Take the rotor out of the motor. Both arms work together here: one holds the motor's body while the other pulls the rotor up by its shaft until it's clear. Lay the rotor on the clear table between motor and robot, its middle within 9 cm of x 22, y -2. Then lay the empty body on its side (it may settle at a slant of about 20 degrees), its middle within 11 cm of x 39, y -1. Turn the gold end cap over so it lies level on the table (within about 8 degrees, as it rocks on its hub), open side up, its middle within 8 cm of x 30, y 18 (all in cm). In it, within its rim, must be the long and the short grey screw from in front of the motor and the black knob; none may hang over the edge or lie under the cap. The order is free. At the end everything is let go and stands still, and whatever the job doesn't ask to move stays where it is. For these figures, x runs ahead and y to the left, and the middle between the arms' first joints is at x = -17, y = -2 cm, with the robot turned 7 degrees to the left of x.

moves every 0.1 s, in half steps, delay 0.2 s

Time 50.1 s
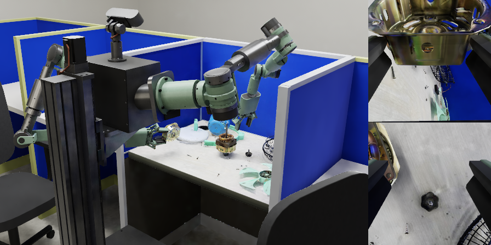C520 R575690729491593535593495536050e595569637 L481693723591513540529412463056e329674677

R516558482497520505500 L493546548575502562490
R505548493498506501500 L494546546576504564490
R502528496 L501560538562506555490
R500508497 L506576529547506547490
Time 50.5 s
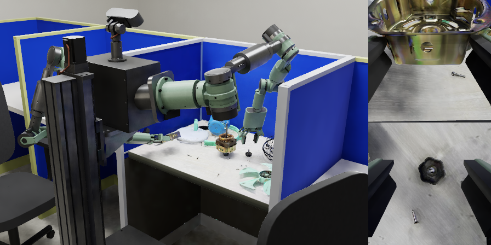C520 R580703724493594533598501520049e597573637 L479702732582529550558470424056e333680698

L507564515527506527490e525510505
L505544506508502509490e509504492
L500522500
L500506500
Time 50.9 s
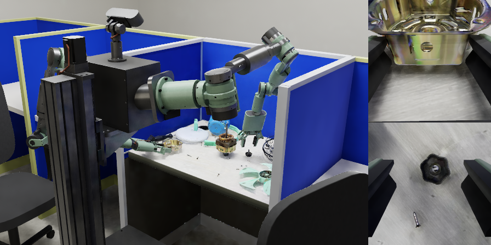C520 R579704723492594533598501520049e597575638 L480716736576535554558501418056e339682703

hold
hold
R504518505
R508536506
R507550505
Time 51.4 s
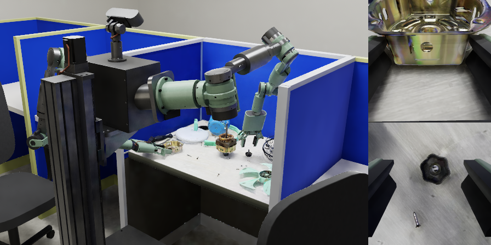C520 R580705724493594533598501520049e597577638 L480716736577534554558501418056e339683702

R505556503
R501546502
R499536498
R500518500 L500500500500500500516
